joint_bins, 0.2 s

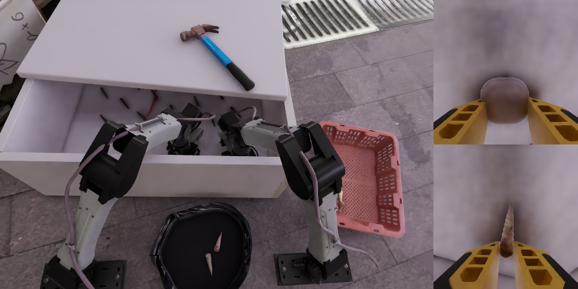R joints 28 131 81 -45 -1 6, 331 -127 67, -7 -2 -100, 38 -93 -1, 14. L joints -33 142 98 -45 7 -5, 373 52 55, -3 -10 -99, -46 -88 11, 41. Camera 13 12 926, 43 -8 -90, -4 -100 7

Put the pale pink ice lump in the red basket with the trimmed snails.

128 129 129 127 129 128 0 128 129 129 128 128 128 0
